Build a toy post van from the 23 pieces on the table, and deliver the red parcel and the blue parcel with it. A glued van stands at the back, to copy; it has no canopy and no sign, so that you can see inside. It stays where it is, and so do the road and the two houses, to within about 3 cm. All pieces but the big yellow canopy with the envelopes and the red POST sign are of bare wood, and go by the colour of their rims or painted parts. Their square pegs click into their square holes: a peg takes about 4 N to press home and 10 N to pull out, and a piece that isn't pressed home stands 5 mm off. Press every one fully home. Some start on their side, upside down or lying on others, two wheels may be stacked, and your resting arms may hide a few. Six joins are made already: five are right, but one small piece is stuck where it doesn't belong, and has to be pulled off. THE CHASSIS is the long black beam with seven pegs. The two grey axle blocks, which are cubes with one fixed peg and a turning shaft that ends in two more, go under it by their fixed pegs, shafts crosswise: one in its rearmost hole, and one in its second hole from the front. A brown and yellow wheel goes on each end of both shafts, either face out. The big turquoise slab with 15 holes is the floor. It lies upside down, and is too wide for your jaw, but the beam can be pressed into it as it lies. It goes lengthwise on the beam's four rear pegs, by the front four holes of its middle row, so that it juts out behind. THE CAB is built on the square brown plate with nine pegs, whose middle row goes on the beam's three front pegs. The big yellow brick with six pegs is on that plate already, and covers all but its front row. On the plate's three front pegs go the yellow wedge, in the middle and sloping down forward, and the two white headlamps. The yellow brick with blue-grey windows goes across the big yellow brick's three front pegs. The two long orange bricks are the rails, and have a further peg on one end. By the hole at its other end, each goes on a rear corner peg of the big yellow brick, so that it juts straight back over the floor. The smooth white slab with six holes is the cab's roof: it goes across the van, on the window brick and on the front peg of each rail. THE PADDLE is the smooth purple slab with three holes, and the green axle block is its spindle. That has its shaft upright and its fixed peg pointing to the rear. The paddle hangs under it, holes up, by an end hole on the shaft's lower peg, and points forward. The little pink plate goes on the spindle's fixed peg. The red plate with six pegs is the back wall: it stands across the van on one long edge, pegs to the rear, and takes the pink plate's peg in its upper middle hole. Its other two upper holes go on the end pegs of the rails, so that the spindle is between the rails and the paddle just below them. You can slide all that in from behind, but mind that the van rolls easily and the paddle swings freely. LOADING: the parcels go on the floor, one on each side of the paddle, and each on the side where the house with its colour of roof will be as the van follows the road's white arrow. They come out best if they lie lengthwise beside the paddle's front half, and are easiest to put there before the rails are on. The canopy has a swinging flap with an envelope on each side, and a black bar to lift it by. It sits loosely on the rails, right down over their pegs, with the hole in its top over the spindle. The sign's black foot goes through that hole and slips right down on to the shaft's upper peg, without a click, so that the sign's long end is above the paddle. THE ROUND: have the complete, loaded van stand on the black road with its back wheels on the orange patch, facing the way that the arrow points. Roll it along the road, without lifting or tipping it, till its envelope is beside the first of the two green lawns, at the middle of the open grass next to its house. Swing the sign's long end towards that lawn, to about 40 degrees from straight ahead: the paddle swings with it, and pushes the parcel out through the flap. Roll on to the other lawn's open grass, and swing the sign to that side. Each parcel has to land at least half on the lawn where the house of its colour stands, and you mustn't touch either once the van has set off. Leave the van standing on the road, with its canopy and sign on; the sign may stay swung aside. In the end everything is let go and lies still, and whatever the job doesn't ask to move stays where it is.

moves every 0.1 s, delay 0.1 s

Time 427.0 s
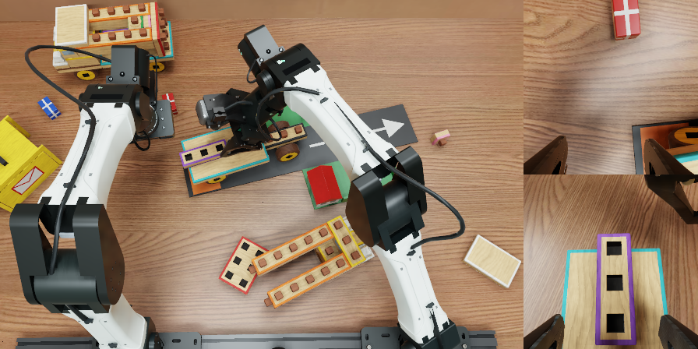C570 R483691336435573479470501595061 L451701353498596529599497516049

R497489500502499503500 L505526560497492502500
R497489500502499503500 L503522540498494502500
R497489499 L503519525499496502500
R497489499 L502510511
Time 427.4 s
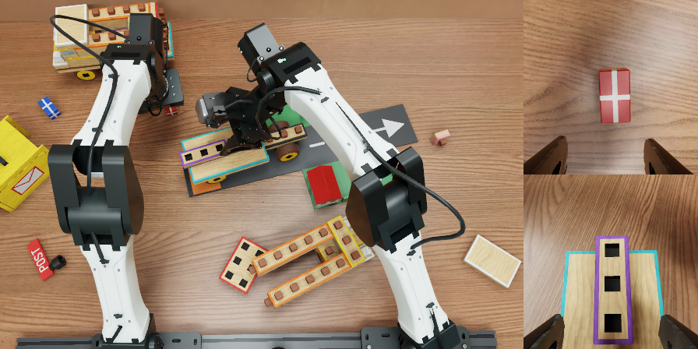C570 R483691336435573479470501595061 L451710368496597526598498522049

R497489500 L502504507
R497490500 L503502506
R498492499 L503502505
R499495498 L503503504
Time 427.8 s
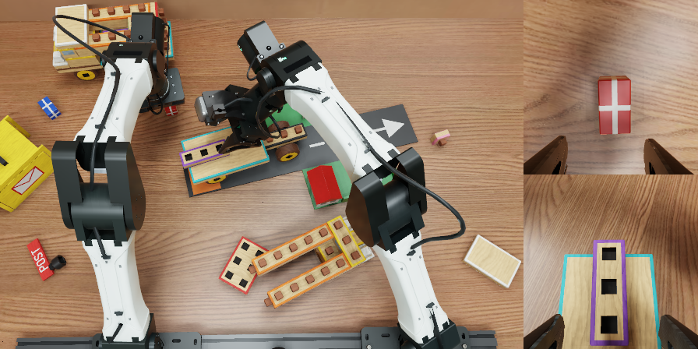C570 R482690336434572479470499595061 L451710368496597526597498523049

R499495498 L503503504
R500496498 L502503503
R500496499 L501503501
R500496499
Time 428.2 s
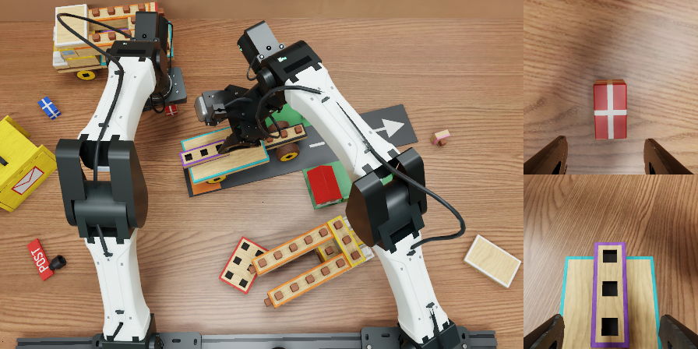C570 R482689336434572479470500595061 L452711369495597525597499523049

R500497499
R500497499
R500497499
R500498499
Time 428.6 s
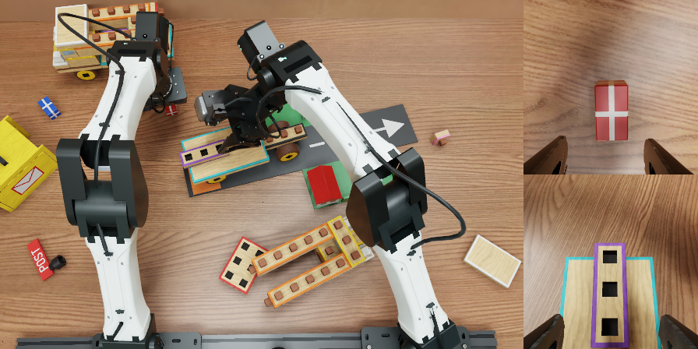C570 R482689336433572479470499595061 L452711369494597525597500523049

hold
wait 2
L502508502501498500500
L503514504501497500500
L503515503501497500500
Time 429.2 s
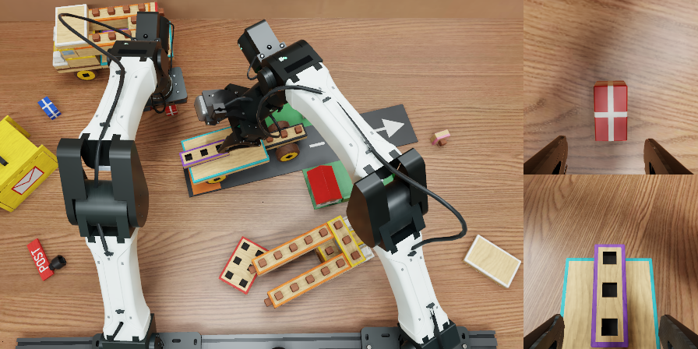C570 R482688336433572480470499595061 L452711371494596527597499524049

L501518501
L498518501
L498519499
L498518499
